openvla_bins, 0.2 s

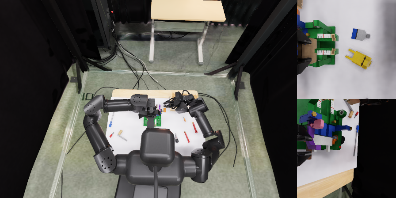R 133 46 1313, -87 19 45, 2 -90 43, 16. L 15 132 1208, 0 43 90, -100 -3 1, 23. Camera 1337, 1 -46 -89

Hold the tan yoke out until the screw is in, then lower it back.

128 128 128 128 128 128 39 125 127 129 128 129 126 0
